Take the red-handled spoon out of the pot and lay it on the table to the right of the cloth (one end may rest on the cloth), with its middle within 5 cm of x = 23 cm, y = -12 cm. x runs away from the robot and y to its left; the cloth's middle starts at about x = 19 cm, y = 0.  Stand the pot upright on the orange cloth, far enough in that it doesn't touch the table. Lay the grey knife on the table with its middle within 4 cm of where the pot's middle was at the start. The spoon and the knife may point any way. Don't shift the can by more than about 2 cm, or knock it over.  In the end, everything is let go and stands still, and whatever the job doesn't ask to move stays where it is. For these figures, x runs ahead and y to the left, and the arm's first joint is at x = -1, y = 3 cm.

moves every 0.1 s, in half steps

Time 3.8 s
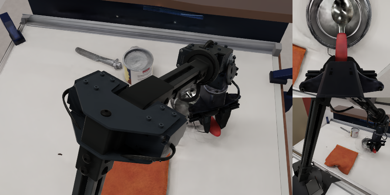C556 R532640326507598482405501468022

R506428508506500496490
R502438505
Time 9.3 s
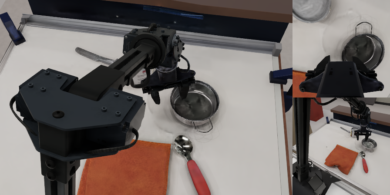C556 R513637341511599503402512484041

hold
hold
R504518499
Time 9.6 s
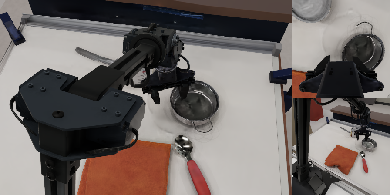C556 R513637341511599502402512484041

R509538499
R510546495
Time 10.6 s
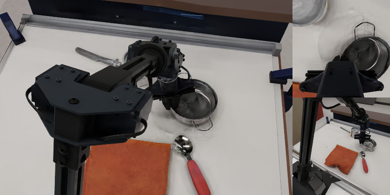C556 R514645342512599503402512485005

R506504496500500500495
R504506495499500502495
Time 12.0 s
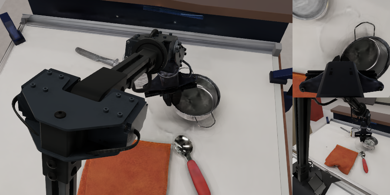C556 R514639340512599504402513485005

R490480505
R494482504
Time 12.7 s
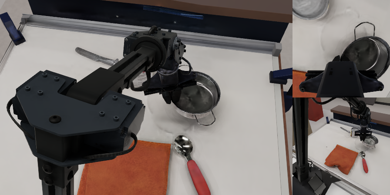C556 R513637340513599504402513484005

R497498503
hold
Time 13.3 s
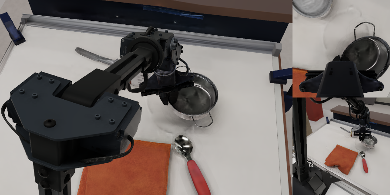C556 R511636338512599503402512485005

R435498439
R416498424
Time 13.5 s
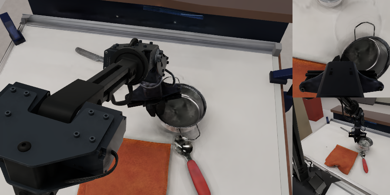C556 R503637331511599503402511487005

R405498409500496500495
R403496407
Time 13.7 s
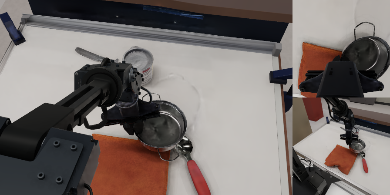C556 R494637321510599502401511487005

R414504419501494498495
R426514432501494498495
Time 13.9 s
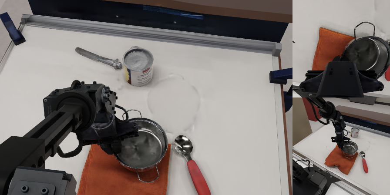C556 R485637312511599501401511487005

R454528461501494498495
R479536482500494500495
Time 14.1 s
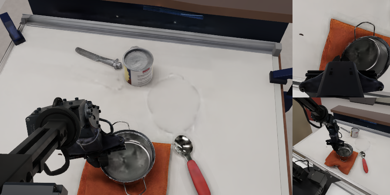C556 R481640309511599502402511485005

R493532495
R499526497
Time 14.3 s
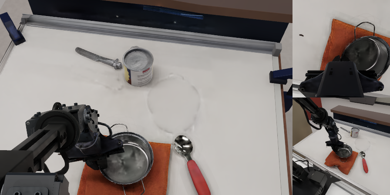C556 R481642309511599503402511485005

R500516500500498500527
R501512498500498500527
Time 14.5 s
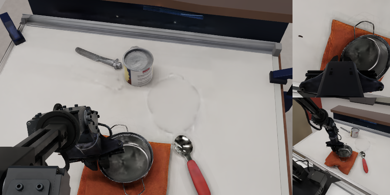C556 R481643309511599503402511485019

R501510498498498499520
R500506500
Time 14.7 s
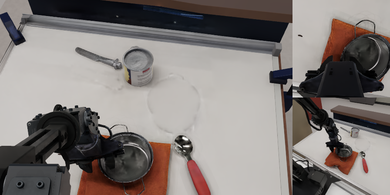C556 R481643309511599503402511485031

R500506500
R500504500
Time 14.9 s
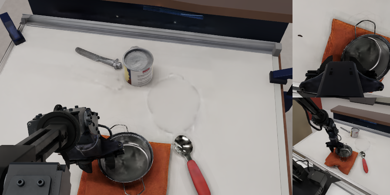C556 R481643309511599503402511485031

hold
hold
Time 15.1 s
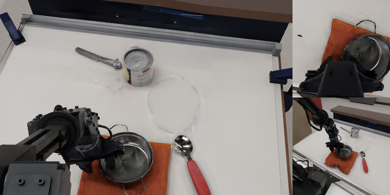C556 R481643309511599503402511485031

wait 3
R501466509506500500507
R500432519513500500507
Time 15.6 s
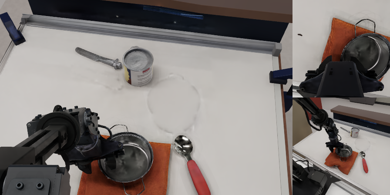C556 R481641308511599503402512485035

R498426529506498500508
R498436537502492501500
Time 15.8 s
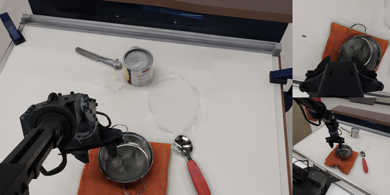C556 R481634311512599505402513483040

R496466571499480504500
R497486601498470506500
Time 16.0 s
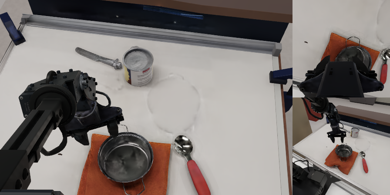C556 R481630320512599508405513472041

R495502617494464506500
R495506623493462508500
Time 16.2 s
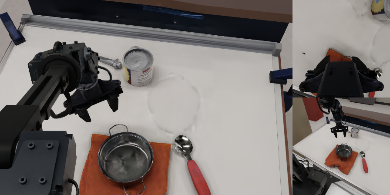C556 R480630332509599507410512458041

R494506627495458509500
R496506626495456509500
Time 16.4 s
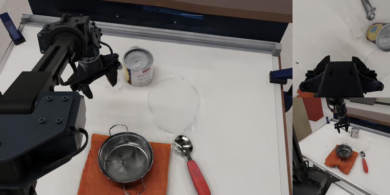C556 R479630346506600507419509442041

R496510626495456509500
R498516626497456509500
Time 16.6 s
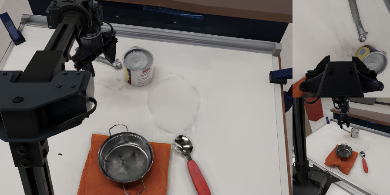C556 R478631359503600507431507428041

R500532610497458509500
R501550589497462509500
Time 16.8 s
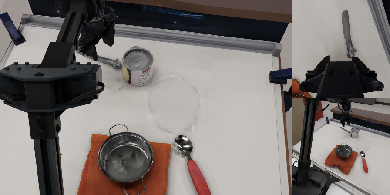C556 R477634370500600507443505418041

R502550554495468509500
R505542529495474507500
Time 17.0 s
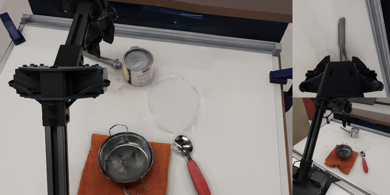C556 R477639375497600505454503411041

R505520510498488506500
R506506502
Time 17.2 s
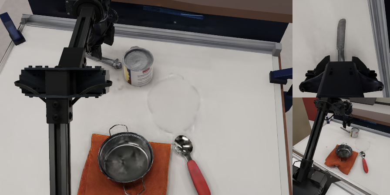C556 R477641376497600504457502410041

R506496500
R506494500
R506496500
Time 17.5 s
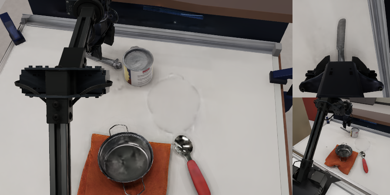C556 R477641376496600504457502410041

R504496499
R504496499
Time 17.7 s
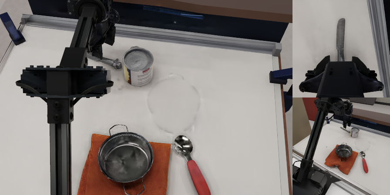C556 R478641376496600504457502410041

R503496499
hold
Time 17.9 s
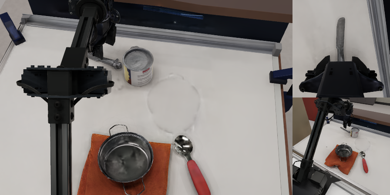C556 R478641376495600504456502410041

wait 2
R493522502
R485544501
R483550500
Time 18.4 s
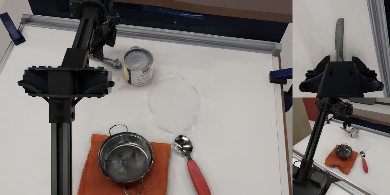C556 R478644377495600505456502410041

R481550500500502500500
R483538500
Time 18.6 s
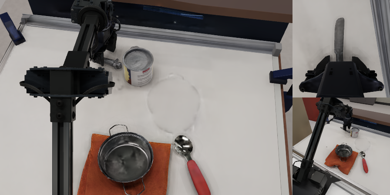C556 R477648377495600505456502410041

R485528499
R487516502500502500460
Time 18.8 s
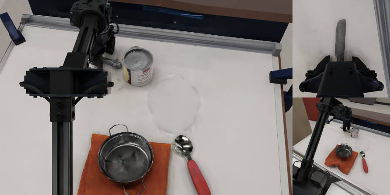C556 R477649377495600504456502410034

R491508501500502500460
R491508501500500500472
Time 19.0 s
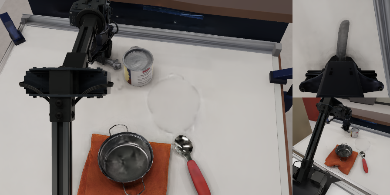C556 R476649377495600504456502410017

R491510501500500500484
R494510500500500500484
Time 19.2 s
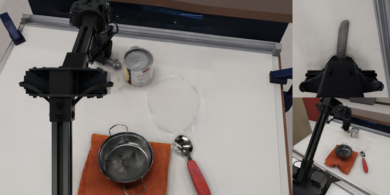C556 R476649377495600504456502410017

R492512497500500500484
R494508500
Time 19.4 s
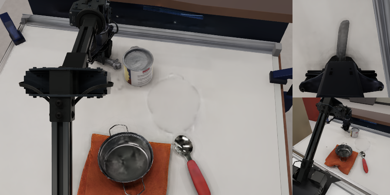C556 R476649377495600505456502410017

R496508501
R494506498
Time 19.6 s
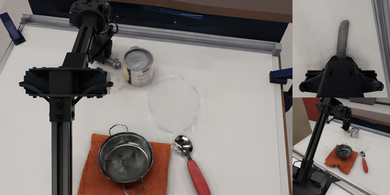C556 R476649377495600505455503411017

R496504499
R496506499
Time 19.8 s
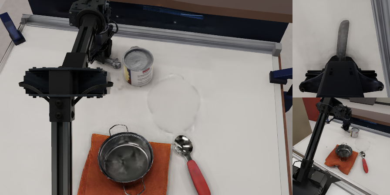C556 R476649377495600506455503411017

R496504499
R499504497
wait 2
R506460506504500499490
R512420513511500500490
